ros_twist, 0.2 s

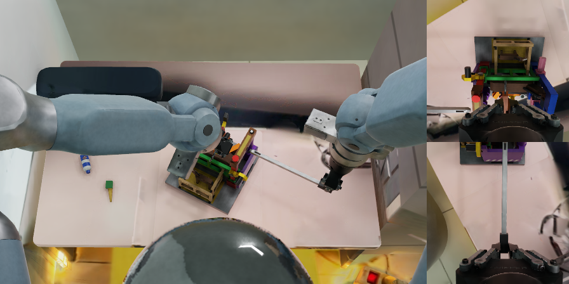R 384 -279 146, 0 1 -100, 82 -57 -1, 14. L 502 -59 150, 28 -20 -94, 57 82 -1, 10. Camera 5 8 1215, 43 -5 -90, -11 -99 0

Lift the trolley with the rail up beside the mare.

right_twist: {linear: {x: 0.000, y: 0.000, z: 0.000}, angular: {x: 0.00, y: 0.00, z: 0.00}}
right_gripper: {position: 0.000}
left_twist: {linear: {x: -0.011, y: 0.013, z: -0.010}, angular: {x: 0.01, y: 0.02, z: -0.01}}
left_gripper: {position: 0.000}
